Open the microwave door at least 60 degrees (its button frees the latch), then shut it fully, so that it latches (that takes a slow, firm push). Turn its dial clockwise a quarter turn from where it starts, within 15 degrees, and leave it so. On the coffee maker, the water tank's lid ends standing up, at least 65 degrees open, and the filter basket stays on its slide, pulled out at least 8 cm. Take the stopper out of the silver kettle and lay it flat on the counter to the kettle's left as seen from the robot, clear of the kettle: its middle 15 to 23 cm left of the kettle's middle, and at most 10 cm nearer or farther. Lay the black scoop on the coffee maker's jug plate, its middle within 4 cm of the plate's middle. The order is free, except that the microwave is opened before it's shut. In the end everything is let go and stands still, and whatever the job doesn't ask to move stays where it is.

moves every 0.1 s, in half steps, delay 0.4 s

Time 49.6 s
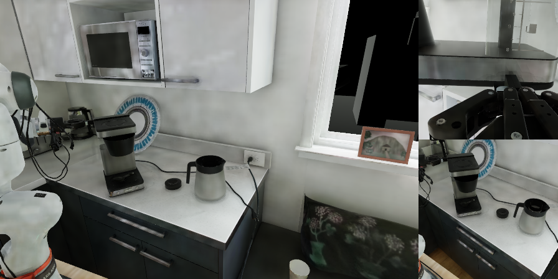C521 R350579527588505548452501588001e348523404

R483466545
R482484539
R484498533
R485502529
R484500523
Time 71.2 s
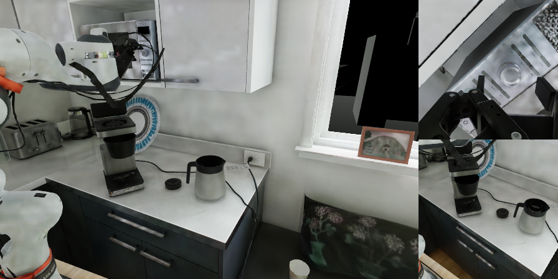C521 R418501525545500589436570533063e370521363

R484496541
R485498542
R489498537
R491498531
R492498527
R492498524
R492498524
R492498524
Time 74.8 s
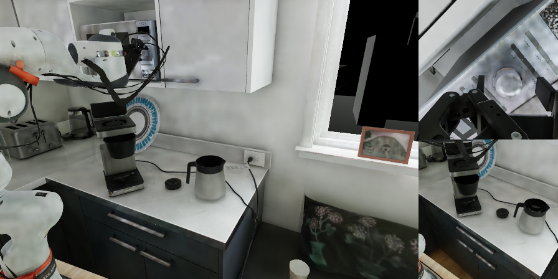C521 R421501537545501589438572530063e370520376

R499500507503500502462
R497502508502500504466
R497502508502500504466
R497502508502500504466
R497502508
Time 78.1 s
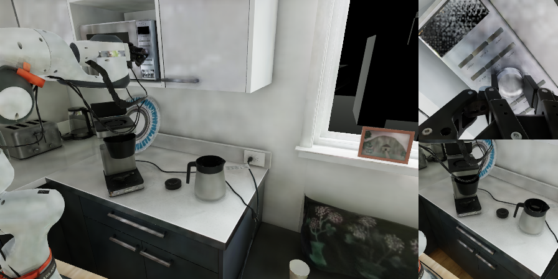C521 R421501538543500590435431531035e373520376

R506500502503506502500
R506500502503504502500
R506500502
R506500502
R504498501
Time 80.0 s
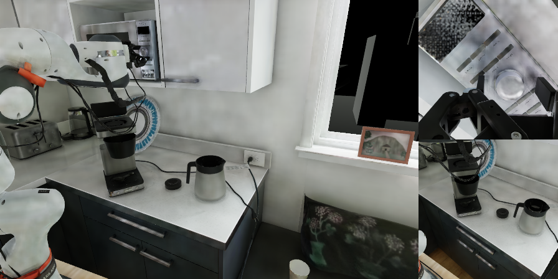C521 R421501539545500590438427531063e374520376

R466524446476488482525
R469538448472484474525
R468546457467480467521
R461550462467474464512
R460550467469468465500
R462550468470466464500
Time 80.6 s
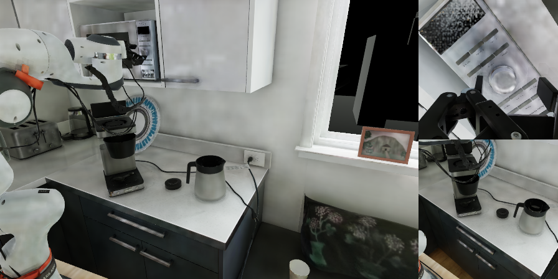C521 R418500536543502590434433533066e374520372

R463550469471462465500
R464550472473458466500
R467552474476456469500
R468554475476452472500
R469556478480448474500
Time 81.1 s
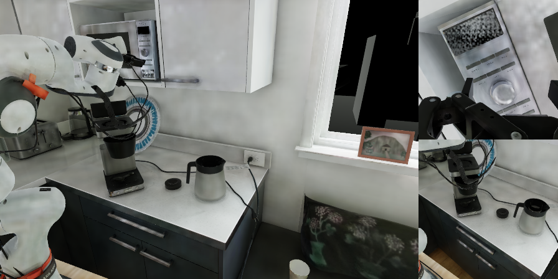C521 R414506532534512593418455535088e380522366

R468554480481446475500
R466552481484442478500
R465548483488440480500
R465544486488436483500
R467540487491436483500
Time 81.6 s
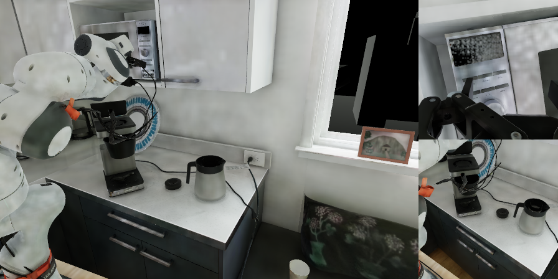C521 R412513531515521597404480519088e400532362

R469532491492436484500
R472526494494436485500
R476514494499450489500
R480502500502462494500
R480496502504470495500
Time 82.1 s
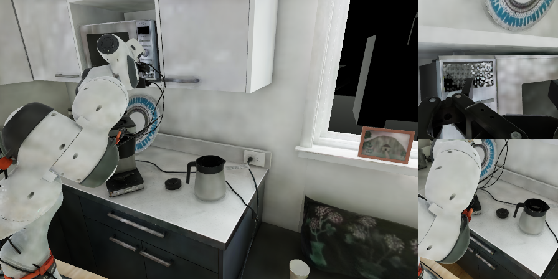C521 R409523531490532594401493492088e421549365

R481494505504476495500
R482492506504478495500
R484492508504480495500
R485492509504480495500
R488490503502482497500
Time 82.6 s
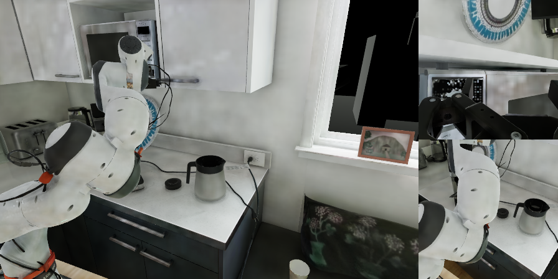C521 R408528533472537588404497471088e430560372

R488490499504484498500
R491488493504486498500
R492488491506486499500
R491488488506488499500
R490488490506488499500
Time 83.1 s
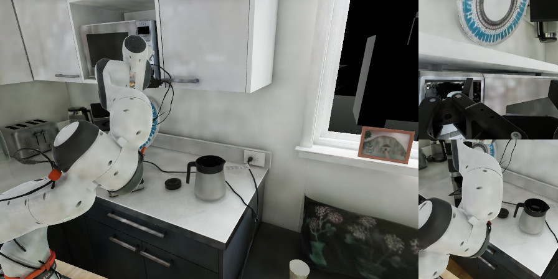C521 R407529536468539586406499466088e431561376

R489488489506488499500
R489488489506488499500
R489488489506488499500
R489488489506488499500
R489488489506488499500
R490488490506490499500
R492490491504492498500
R495492494503494500500
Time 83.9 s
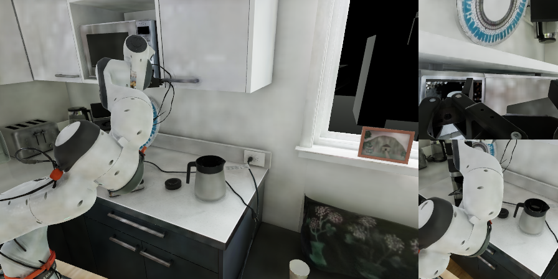C521 R407528536467539586406499465088e431562377

R494494495
R494494495
R495494496
R496494495
R496494495
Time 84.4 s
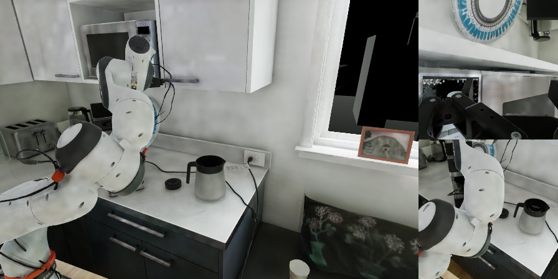C521 R406528535464538585408499462088e432562377

R496494495
R496494495
R496494495
R498496496
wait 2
R501500506
R503500510
R505500516
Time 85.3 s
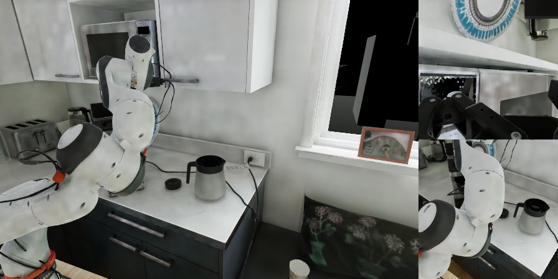C521 R406527535463537585408499460088e432563377

R507502521
R510502523
R512504524
R512504524
R512504524
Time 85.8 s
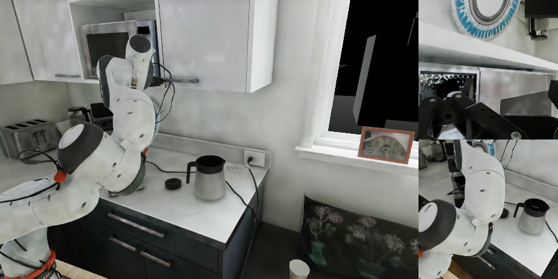C521 R406527535463537585408500460088e432563378

R510504520
R510504520
R500500500500500500500
hold
hold
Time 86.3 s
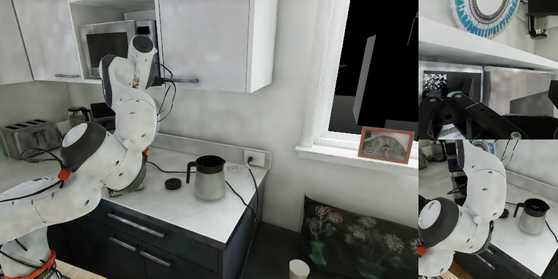C521 R406526537461537585409499459088e432563380

hold
hold
R491504505500504497500
R478506508498506496500
R468506515498506496500
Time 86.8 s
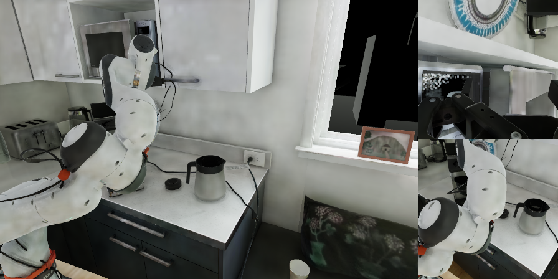C521 R406526537461537584409499458088e432563380

R460506522500506497500
R457504517500508497500
R456504511500510500500
R456506488500514500500
R448508469500516500500
R429508448500516500500
R418508433500516500500
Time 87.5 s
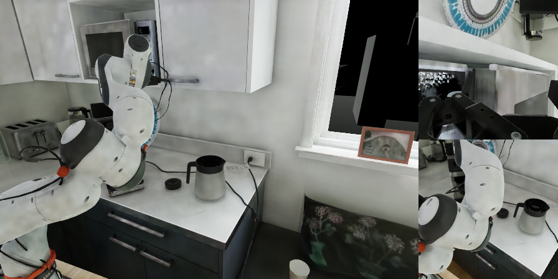C521 R401526538460537584410500457088e431562381

R419508442500514500500
R414508441500514500500
R410508443502512501500
R414508448503512500500
R407508450503512500500
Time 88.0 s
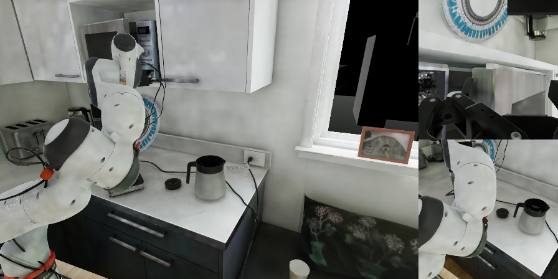C521 R395526531466538586407500463088e429558372

R398508451503512500500
R394510453503514502500
R389510454504514501500
R386510457504514501500
R387512460504512501500
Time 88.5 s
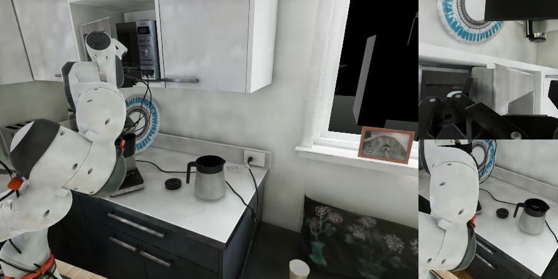C521 R384526519471539587405500469088e424554360

R383512468504512501500
R383512475504512501500
R382512482504512501500
R381512486504512501500
R382512489504512501500
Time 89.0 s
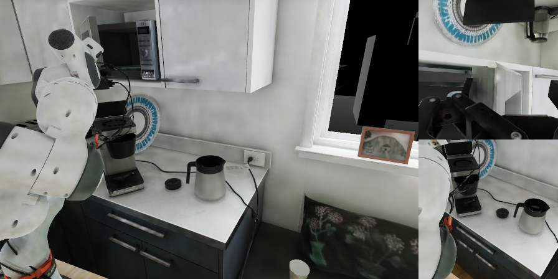C521 R370526508479539589403501477088e415549348

R384512493504512501500
R385512502504512501500
R387514508504512501500
R404516516503512502500
R406516523502512501500
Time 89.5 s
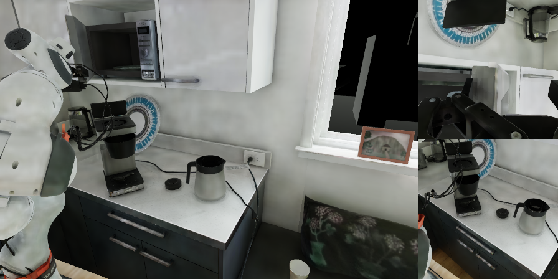C521 R353525499486539591401501484088e405545341

R412516528502512501500
R420516531501512498500
R449516536500512500500
R462516539500514500500
R475516542500514500500
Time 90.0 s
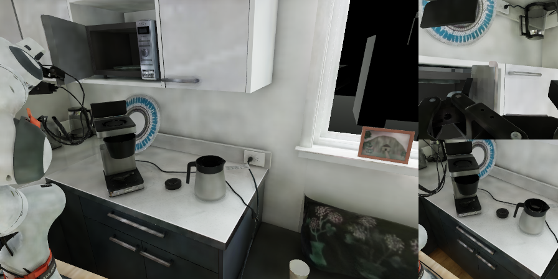C521 R333525494490538592401500489088e396540339

R478516541498514499500
R482516539498514499500
R487516540498512499500
R492516539500512500500
R495516539500512500500
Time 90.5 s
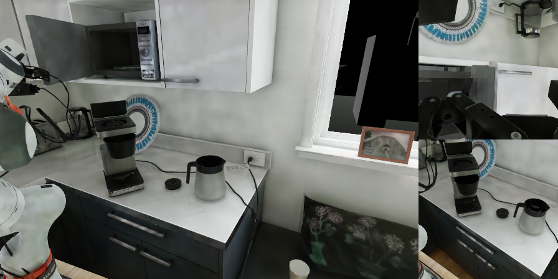C521 R322525492491537593400500491088e390536339

R498516539500512500500
R496516538500514500500
R502516537500512500500
R509516537500512500500
R515516537500512500500
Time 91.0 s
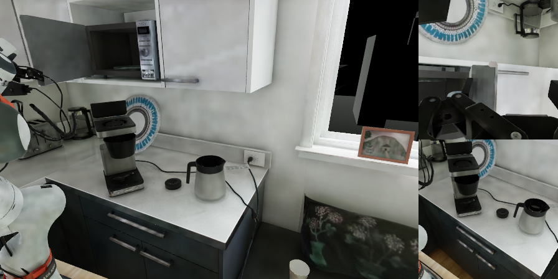C521 R316525492493537593400500492088e386534341

R517516536500512500500
R517516536500510500500
R517516536500510500500
R517516536500510500500
R517516536500510500500
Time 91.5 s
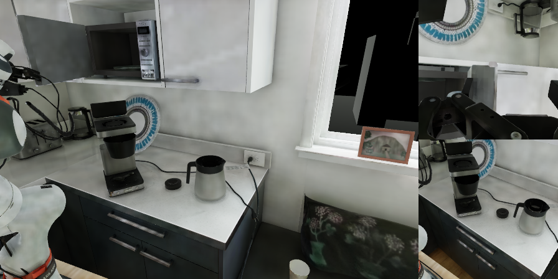C521 R314525492494537593400500493088e385533341

R517516536500510500500
R547516537500512500500
R575516538500516500500
R603516537500518500500
R620516538500518500500
R627518535500516497500
R622522532500514497500
R614522523500516497500
R611524518502518497500
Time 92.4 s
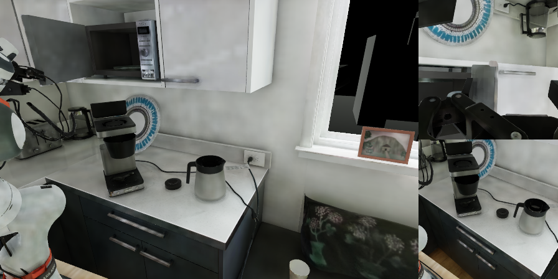C521 R320525493498537593400499498088e385534340

R603526514502520497500
R604528513501520496500
R607528515500522497500
R609528516500522497500
R610528522500522497500
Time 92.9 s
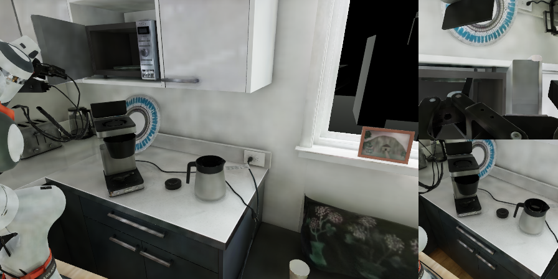C521 R340523497507538592400499507088e385536337

R609528529500522497500
R607526535500522497500
R606524542500524497500
R606520549500524497500
R604516555501524498500
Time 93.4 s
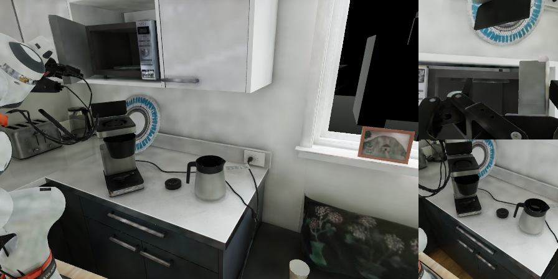C521 R357524499517538591402499519088e382536334

R602516564503526500500
R600516573502528501500
R594516575502526501500
R591514581502526501500
R592514584504528501500
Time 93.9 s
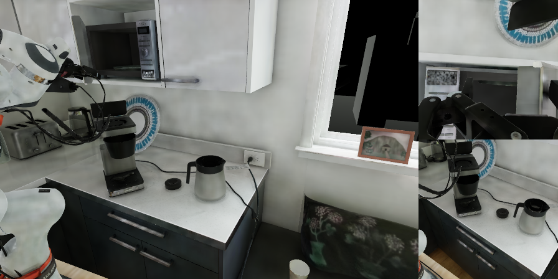C521 R375525503529538588405501531088e377534336

R589514582504528501500
R589514587504528501500
R588514589504526501500
R569514574503522500500
R565514573503520500500
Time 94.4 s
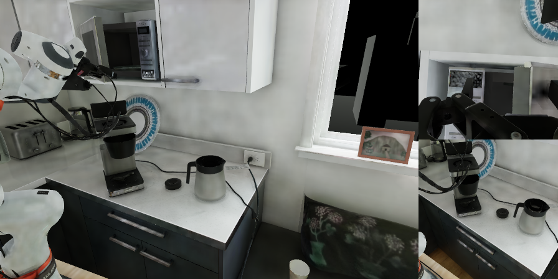C521 R389525512542538582410501544088e371527345

R564514575503520500500
R566512574504520501500
R569514574503520500500
R562516566503518500500
R556516559503514500500
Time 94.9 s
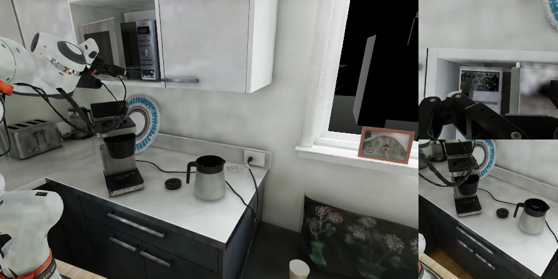C521 R399525522550538577416501554088e367522358

R549518548503512500500
R546516541503508500500
R543518536503508500500
R541518532502506501500
R538520532502506501500
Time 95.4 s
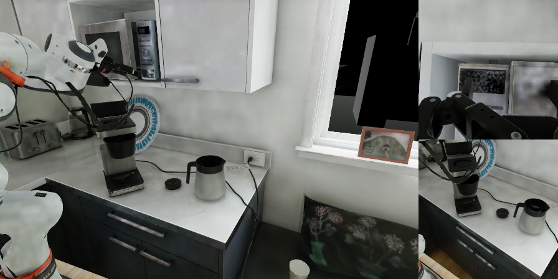C521 R406525533556538574420501560088e366520370

R538520532
R537522534
R537522537
R539522541
R540522543
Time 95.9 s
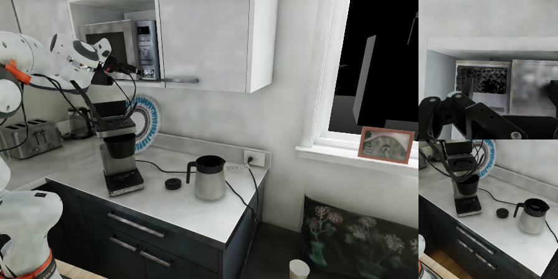C521 R409524537557538573421502561088e365519375

R541522542
R541522545
R543522549
R542522548
R541522545
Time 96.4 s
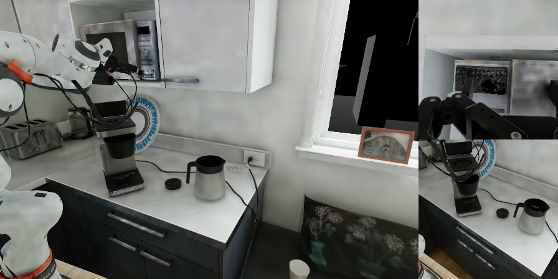C521 R410524539558538572422502562088e365519377

R538522542
R538522539
R536522535
R534522534
R534522531
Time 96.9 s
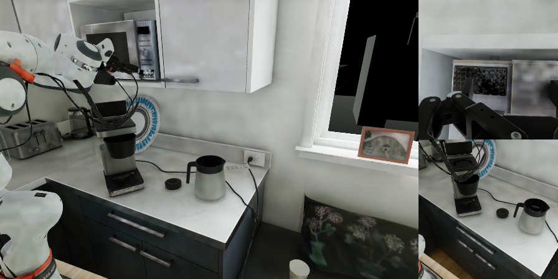C521 R411524540558538572422501562088e365519379

R534522531
R532522530
R532522530
R534522534
R538522539
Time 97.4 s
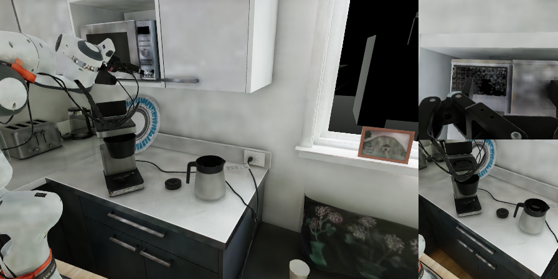C521 R411524541558538572422501563088e365519380

R540522543
R540522546
R542522548
R542520548
R540520543
R540520543
R540520543
R540522543
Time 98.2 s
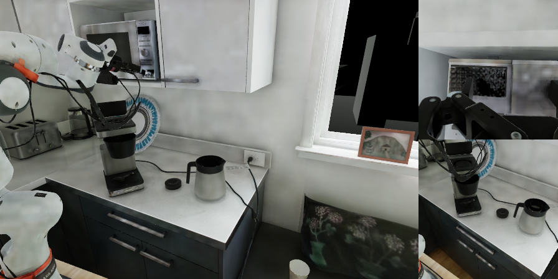C521 R412524543558538572422501563088e365519382

R540522543
R540522543
R540522543
R540522543
R525520517
R513520490
R506520476
R495518448
R487520422
R487524406
R495530418
R500532424502506501500
